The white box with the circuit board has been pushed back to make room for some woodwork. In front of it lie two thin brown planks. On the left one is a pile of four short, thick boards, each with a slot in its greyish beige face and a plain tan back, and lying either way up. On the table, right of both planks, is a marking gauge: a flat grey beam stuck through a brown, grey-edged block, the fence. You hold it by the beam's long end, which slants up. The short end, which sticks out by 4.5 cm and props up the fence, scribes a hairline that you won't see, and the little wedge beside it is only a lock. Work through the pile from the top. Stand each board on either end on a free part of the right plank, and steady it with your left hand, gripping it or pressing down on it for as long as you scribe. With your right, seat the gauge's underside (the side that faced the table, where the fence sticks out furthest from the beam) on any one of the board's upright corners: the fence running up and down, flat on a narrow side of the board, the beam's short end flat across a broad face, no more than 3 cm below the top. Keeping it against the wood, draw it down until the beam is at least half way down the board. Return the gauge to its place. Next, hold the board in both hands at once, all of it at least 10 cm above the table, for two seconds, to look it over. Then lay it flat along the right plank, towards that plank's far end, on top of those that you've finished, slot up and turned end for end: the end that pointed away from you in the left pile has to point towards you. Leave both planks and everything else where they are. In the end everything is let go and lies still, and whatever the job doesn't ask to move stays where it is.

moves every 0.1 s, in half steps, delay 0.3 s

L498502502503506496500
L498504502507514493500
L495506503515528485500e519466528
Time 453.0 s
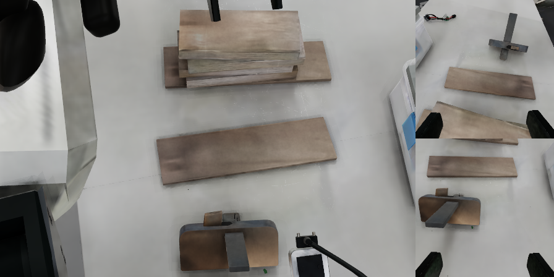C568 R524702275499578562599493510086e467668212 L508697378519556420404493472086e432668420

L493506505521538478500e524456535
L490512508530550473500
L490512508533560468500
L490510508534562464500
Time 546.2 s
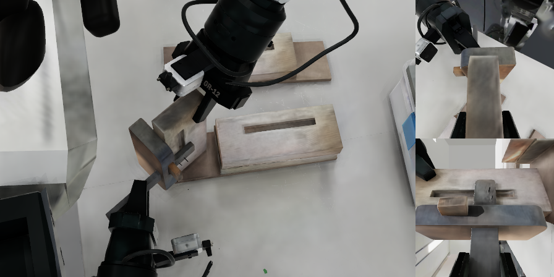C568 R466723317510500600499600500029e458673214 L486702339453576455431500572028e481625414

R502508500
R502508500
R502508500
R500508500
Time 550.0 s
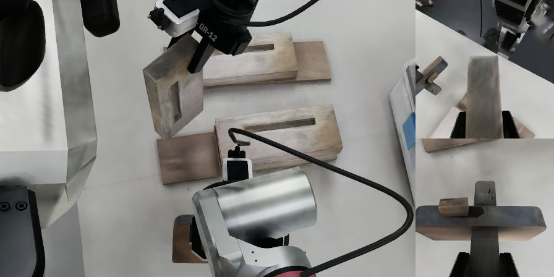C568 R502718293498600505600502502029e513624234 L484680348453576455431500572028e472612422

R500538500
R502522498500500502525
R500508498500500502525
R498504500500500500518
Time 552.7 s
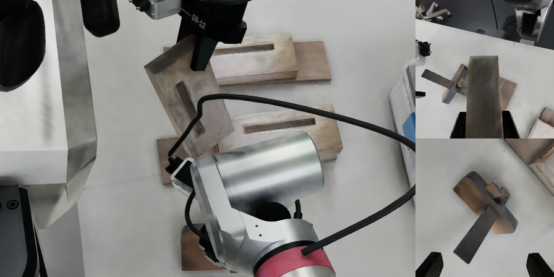C568 R504704295500600502555499584085e513617235 L487683349471574440446539574028e462614429

R502476521507410495500 L511530516458512455490
R499476535512410488500 L507530516463510462490
R497476546519410485500 L506526513466508467490
R494476552521410484500 L502520509478506479490
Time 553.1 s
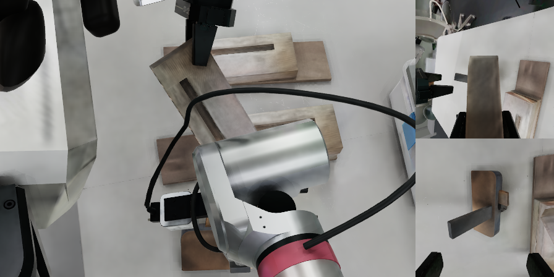C568 R505699297500600503488497599085e513615235 L489687352487559420478577560028e452619435

R496476552524412482500 L501514506486504487490
R496476554524412482500e496512487 L500506502493502495490
R496478554523414484500e498518489 L498506500
R493478556525414485500
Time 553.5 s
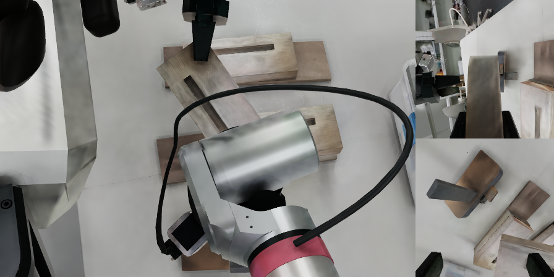C568 R504695307504598518427490567085e513613235 L490691354492544410501590544028e448627435

R496478554523414484500
R496480550521418484500
R494480552523422486500
R496484544518436489500
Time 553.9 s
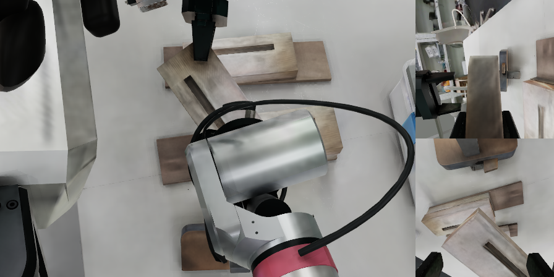C568 R502690318497593536400495504085e512615233 L490692354493542409502591542028e448629435

R497490536514450491500e510528520
R494508533509466494500e510536524
R490526533506480499500
R489532526502490498500
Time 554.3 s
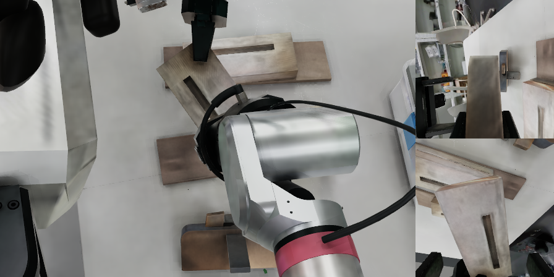C568 R501687327484588544412508452085e514617236 L490692354493542409502591542028e448629435

R490534518
R494518511
R497506504
hold
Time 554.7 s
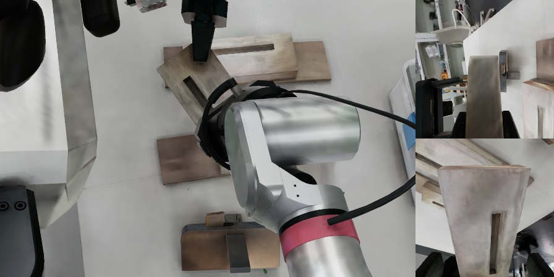C568 R499691333480587545420512442085e515623241 L490692354493542409502591542028e448629435

hold
R501502506502500500500
R502504513504500501500
R500508512
R496512511
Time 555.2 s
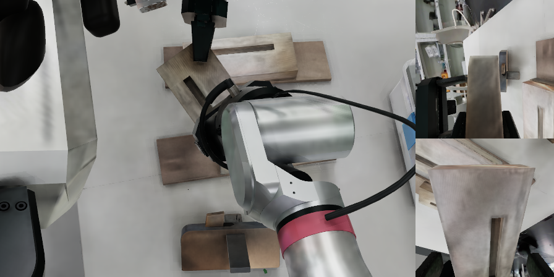C568 R499693334480587545420512442085e516625242 L490692354493542409502591542028e448629435

R490514508
R487514504
R489510502
R491510504502500500500
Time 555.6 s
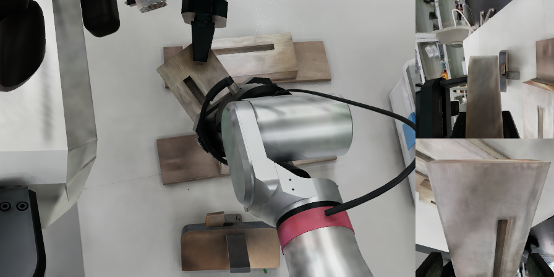C568 R499695336480586547420513442085e516626244 L490692354493542409502591542028e448629435

R494512509502502498500
R496514511505504493500
R495512513508504489500
R494512511510504490500
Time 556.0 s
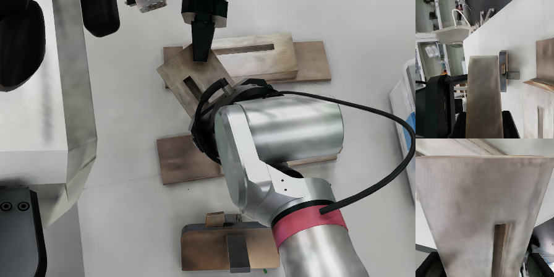C568 R497697337481586548419514443085e516628244 L490692354493542409502591542028e448629435

R496510509511504488500
R497506506505502493483
R496502501500500500483
R500498502500500500488
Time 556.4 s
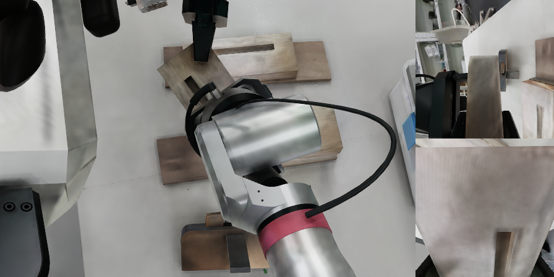C568 R497699340489584553419523447086e516630245 L490692354493542410502591542028e448629435

R500498502500500500488
R500498502500500500488
hold
hold
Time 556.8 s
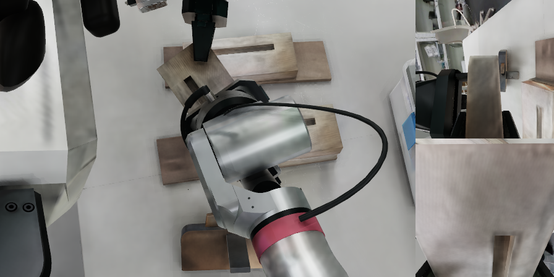C568 R496700340491583554419525448081e516632244 L490692354493542410501591542028e448629435

hold
hold
hold
hold
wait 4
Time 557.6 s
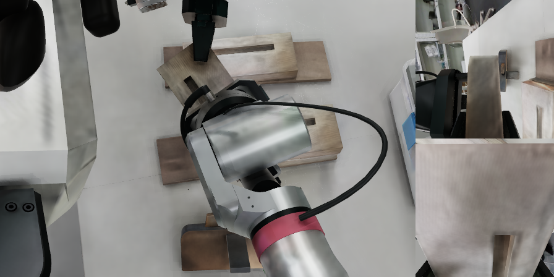C568 R496700340491584554419525448081e516632244 L490692354493542410501591542028e448629435

hold
hold
hold
hold
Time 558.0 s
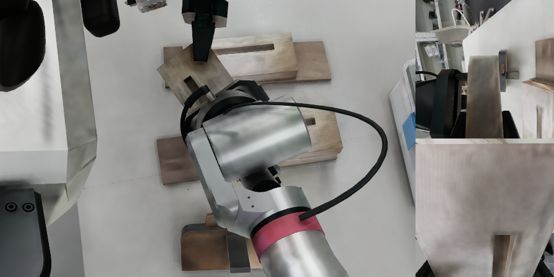C568 R496700340491584554419525448081e516632244 L490692354493542410501591542028e448629435

hold
hold
hold
hold
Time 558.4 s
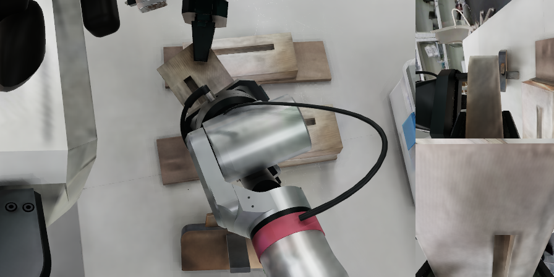C568 R496700340491584554419525448081e516632244 L490692354493542410501591542028e448629435

hold
hold
hold
hold
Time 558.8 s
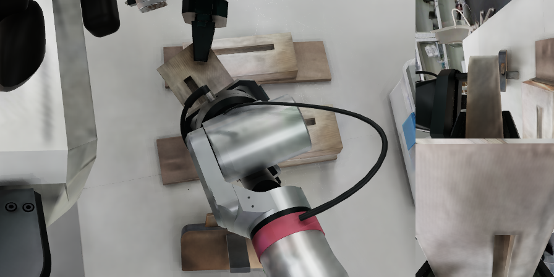C568 R496700340491584554419525448081e516632244 L490692354493542410501591542028e448629435

hold
hold
L500498500500500500526
L500498500500500500526
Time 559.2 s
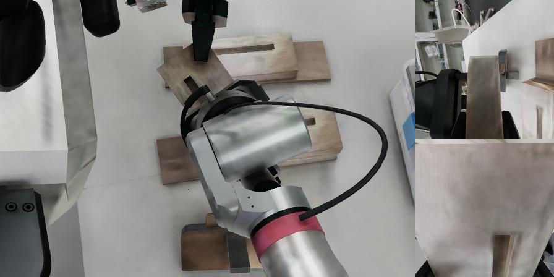C568 R496700340491584554419525448081e516632244 L490692354493542410501591542028e448629435

L502500502500500498519
L503502505
L503502505
L504502503
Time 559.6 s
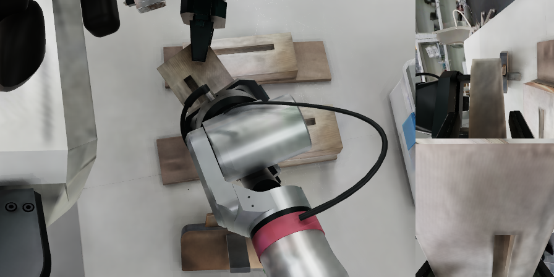C568 R496700340491583554419525448081e516632244 L490692354492541409502591541050e448629435

L502502502
hold
hold
L500494512
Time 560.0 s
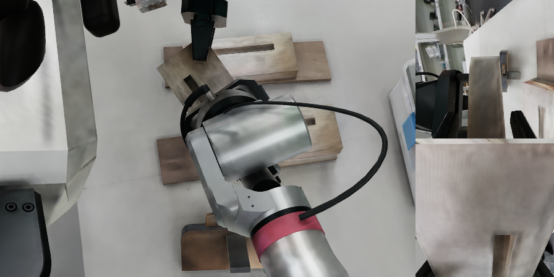C568 R496700340491583554419525448081e516632244 L490692354493542409502591542052e448628435

L501488525
R504502501500508502490 L507484548502498500500
R508504502497516504490 L508484565506498499500
R512508500495532507490 L514512574521494498533
R516508503494546511490 L519536579533492496533
R520510504493554513490 L526562587548488495520
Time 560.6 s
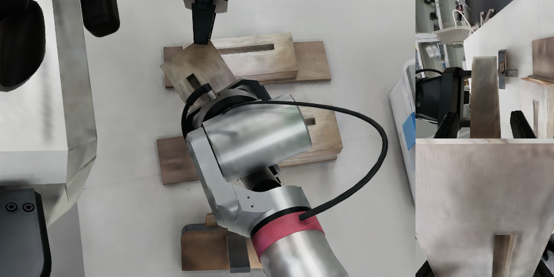C568 R497700340492584554416524451081e516632245 L491689361493542410502591542052e446626436

R522512504493560513490 L529578591556486493505
R522512504493564515490 L528582585558488493500
R522512504493562515490 L526582574558488493500
R526512505491562515490 L524584535554488492500
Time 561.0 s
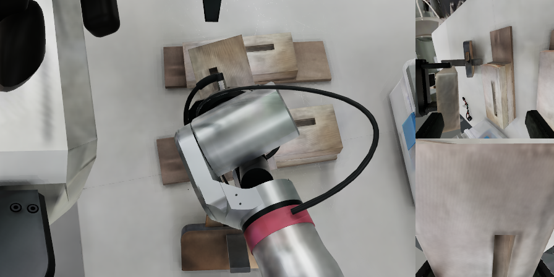C568 R502702341505586551402515485081e515637247 L495699379500566425500575566084e444620437

R526512505491564515490 L516580499548492495500
R513506505497536507490 L512548482527500495500e526528491
R513512505497534507490 L512542472524500494500e529536489
R512512500495528507490 L505534476517496497500
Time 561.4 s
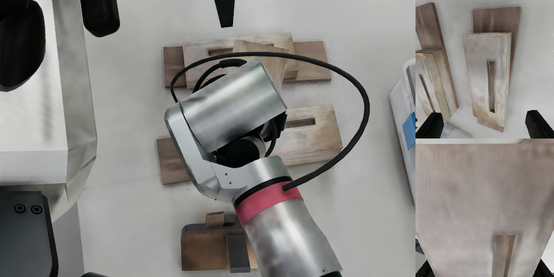C568 R508704341517590540405504532081e515642254 L500718392509591460493540591084e447620436

R514514503494536509490e504490531 L502546460521500498500
R524522503493556513490e504486544 L508544471525496497500
R532528504491562513490 L501534464515502499500
R530530504489562514490 L501516484506500499500
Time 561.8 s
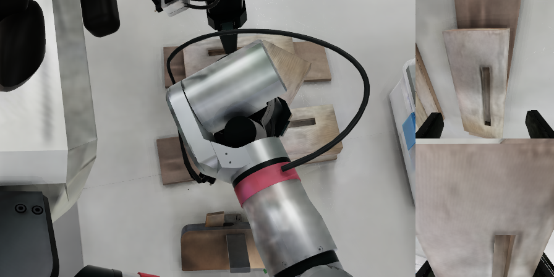C568 R510706342521592532417500556081e514645260 L502727388513597478490524597084e453626434

R530530504491564515490 L501504494
R528528503491560515490e497490546
R524528503491554515490e497480544
R522536502495536507490
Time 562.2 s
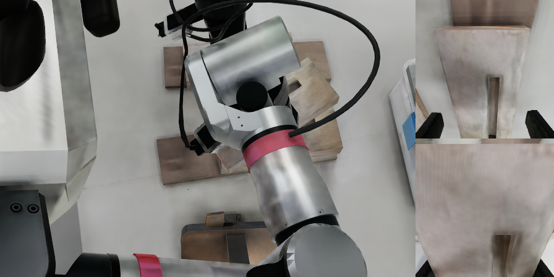C568 R517712343523596516451497587081e514645269 L503733384514598487490514598084e459632430

R510548500497522504490
R501550496498510502490
R498544498e497496516
R498526498e502486513
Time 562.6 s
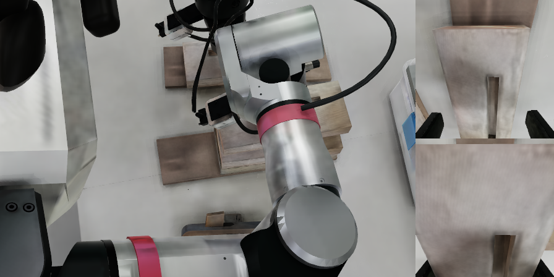C568 R522718344518598505483498598081e513644277 L503733384514598487490514598084e459632430

R503506494
hold
hold
hold
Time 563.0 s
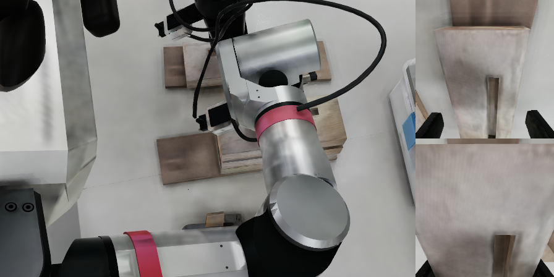C568 R522725343518598504486498599081e512645279 L503733384514598487490514598085e459632430

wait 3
R500506498498500502490 L500508498
R500512498 L501516496502498500500
R500508500 L502514498
R498510500e502488511 L500514500
R498512500498500500490e502486513 L499516504
R502506498496500499514 L498518498
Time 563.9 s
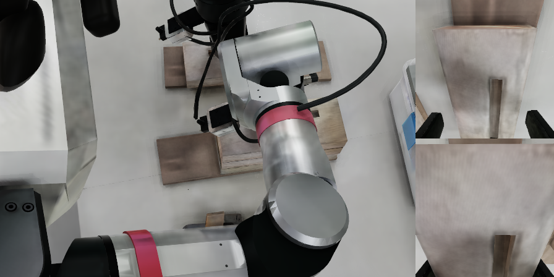C568 R522726343517598503486499599081e512645279 L503734383514598488489514598085e460634430

R500502500498500500505 L502518490
L502512492
R498498500 L501512496
R500492500 L500516498502498500500
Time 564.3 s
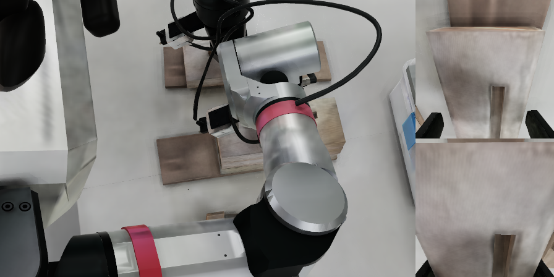C568 R522728343517599502486500599083e512644281 L503737382514598488489513599085e461636429

R500488500e506476503 L500518502510498502500
R500484500e507472503 L497518504516500503500
R502482498 L502516502516500501500
R502484498 L504514503516500501500
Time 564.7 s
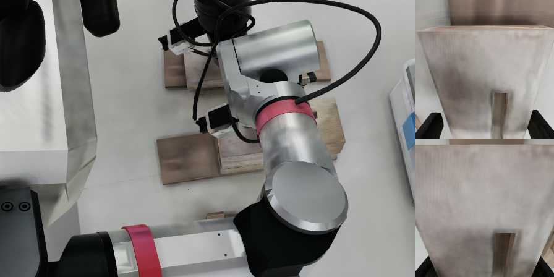C568 R521727343517599502486500599085e512643281 L504740382514599490488511599085e462638427

R500484500 L504508503510500502483
R500482500 L504502501502500500483
R500486500 L504500503500498498488
R502488500e504478503 L502500502500500498488
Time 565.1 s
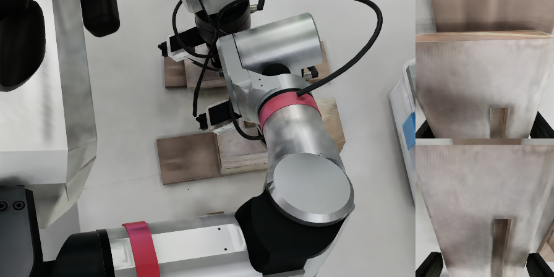C568 R522723343517598502486501599085e513639281 L503743382512599501489500599083e465642424

R500494500e504480503 L502500502500500500488
hold
hold
hold
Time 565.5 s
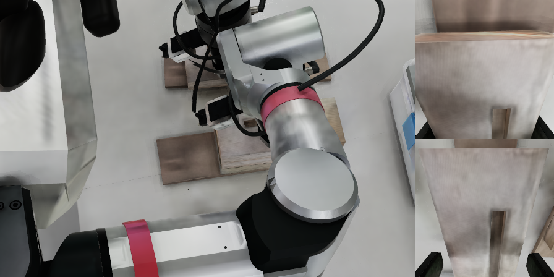C568 R522721343517599502486500599085e514636281 L503743382512599502489500599081e466642424

hold
R500486500 L502486502
R500470500 L502470502
R499462494502508500500 L501446494496498499490
R495462485502516500500 L502432490494494501490
R488470467504534503500 L497436483483484505490
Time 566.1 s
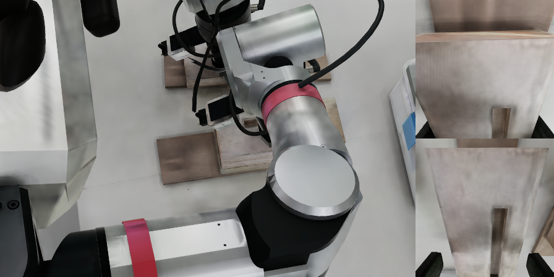C568 R522719343517599502486501599085e514634281 L503741383511599502488499599081e465640424

R482480454505548505500e511468465 L493446472472474509490
R478484435505560507500e513468454 L488450465463464513490
R478482424503568505500 L485448460457460514490
R474484422505572507500 L483450462455460514490
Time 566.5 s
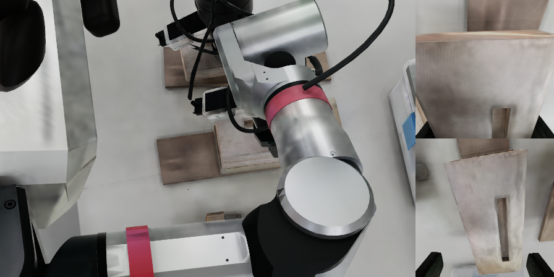C568 R520712338516599501506498600085e516630276 L502730380508599493479508597081e463633428

R470484423507572507500 L481450462454458516490
R471482421505574507500 L481450462456458516490
R472484423505574507500e498472428 L481452464456458516490
R471494419507572507500e491474423 L479458463454458516490
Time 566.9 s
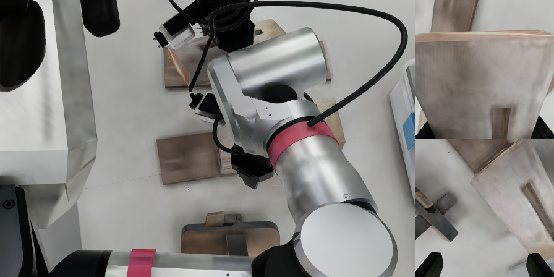C568 R514709322511599498555496583085e518625264 L499719372504593464449533580081e456627433

R470502413505572507500 L475464462456458516490
R471512421503562507500 L471474462456458518490
R475516432503550505500 L466482463454458518490e441526509
R483514452504534503500 L464490464454458518490e433540507
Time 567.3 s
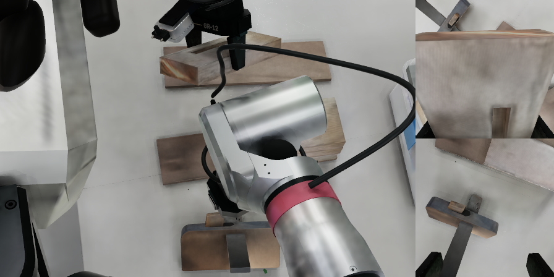C568 R508706306504600498591497540085e517622248 L496709364510577437425547545081e446625436

R488510467502520502500 L460492464453458519490
R494504487500508502500 L459494461453458519490
R499502496 L461492462453456519490
L461492462453456519490
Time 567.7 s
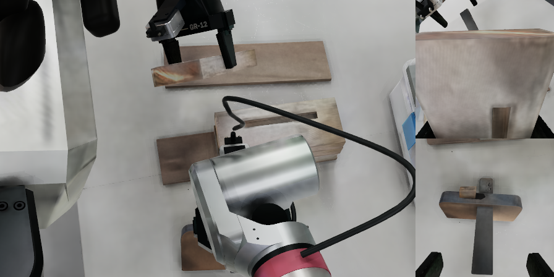C568 R504709293501600500600499508085e513622235 L491705357525555420412547504081e434630437

L462490464451456519490
L469492461454458518490
L474492458456460516490
Re501488504 L491502453463468511490
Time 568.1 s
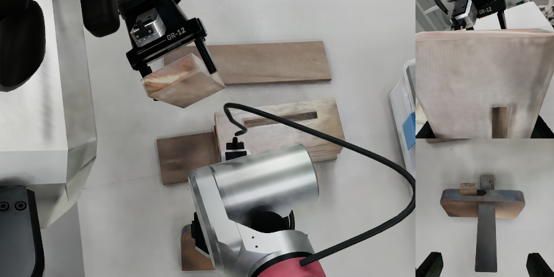C568 R503709292500600500600500506085e513622234 L484703350546532417412530463081e416643433

Re501488504 L503514452472476509490
L514532458483486505490
L517546467487490502490
L516540481494496499490e502544458
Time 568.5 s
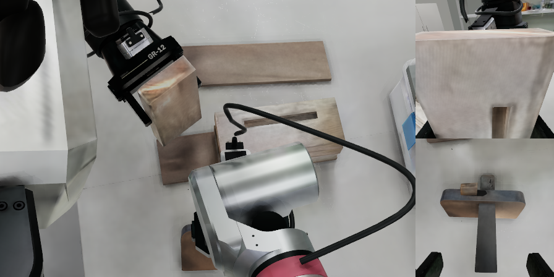C568 R503709292500600500600500507085e513621234 L480704342564516425423507436081e398656421

L510528490
L508510500
L507498497
L505492497
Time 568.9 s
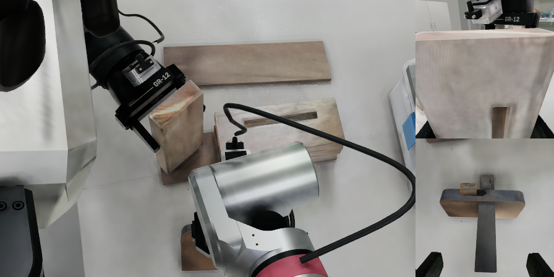C568 R503709292500600500600500506085e513621234 L482714337568514428427501432081e397666411

L503492496
L503492496
L503492496
L503494496
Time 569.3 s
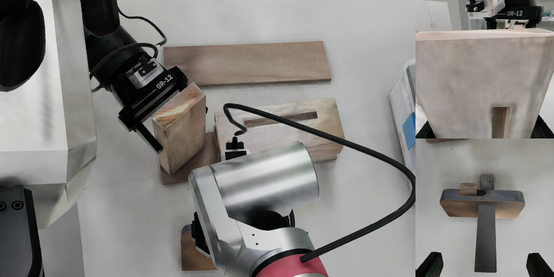C568 R503709292500600500600500506085e513621234 L483715337568513428427501432081e397668410

L500496498
hold
hold
hold
R500518498500502500479 L500502500
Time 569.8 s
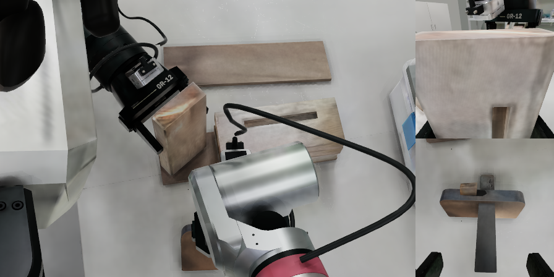C568 R503709292500600500600500506085e513621234 L483715336568512428427501432081e397668410

R502536498502504500479 L500506500
R499556496500504500474 L500512502498498500490
R499568496500502500484 L500512502
R496560497500500502492 L502508502500500500514
R496548497 L502504502500500500505
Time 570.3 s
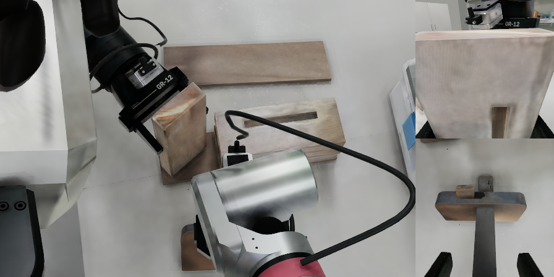C568 R504714292501600501600499505062e513624235 L483715336568512428427501432081e397668410

R498526500500500500463
R498508498500500500463e497516495 L500506502
R500500500500500500477e497510495 L500506502
R500500500500500500485 L500506502
